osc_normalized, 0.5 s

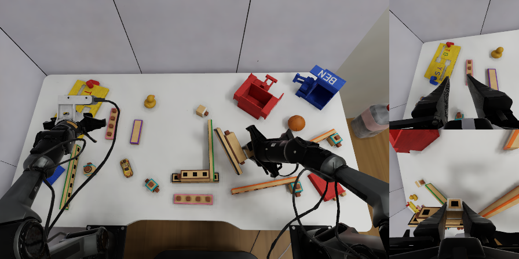R 262 -136 103, 30 38 -87, -76 -46 -47, 31. L 357 383 170, 66 17 -73, 10 -99 -14, 39. Camera 12 8 854, 40 3 -92, 0 -100 -4

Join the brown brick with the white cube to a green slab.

[0.008, 0.070, 0.051, -0.065, -0.205, 0.194, 1.00, 0.012, -0.356, 0.051, -0.100, 0.083, -0.170, 0.22]
